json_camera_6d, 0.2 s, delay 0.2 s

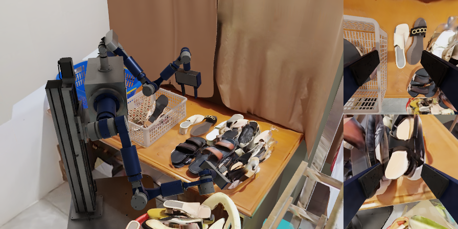R 258 313 1698, 39 21 90, 65 63 -43, 73. L 113 -123 2089, 12 77 63, 85 25 -46, 78. Camera 1312, 0 -83 -56
{"right": {"position": [0.258, 0.313, 1.698], "rotation": [0.652, -0.749, -0.113, 0.649, 0.629, -0.428], "gripper": 0.073}, "left": {"position": [0.113, -0.123, 2.089], "rotation": [0.513, -0.594, 0.620, 0.850, 0.249, -0.465], "gripper": 0.078}}

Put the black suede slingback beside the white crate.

{"right": {"position": [0.271, 0.316, 1.703], "rotation": [0.618, -0.781, -0.090, 0.672, 0.584, -0.456], "gripper": 0.073}, "left": {"position": [0.113, -0.123, 2.089], "rotation": [0.513, -0.594, 0.620, 0.850, 0.249, -0.465], "gripper": 0.077}}
